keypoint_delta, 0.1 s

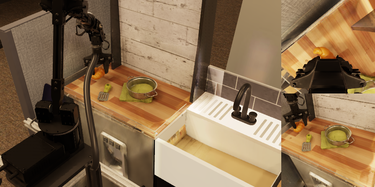R -148 630 1029, 1 100 2, 97 -1 25, 33. Camera 673, -1 58 82, 100 1 0

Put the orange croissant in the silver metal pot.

R530490485532499508469500489
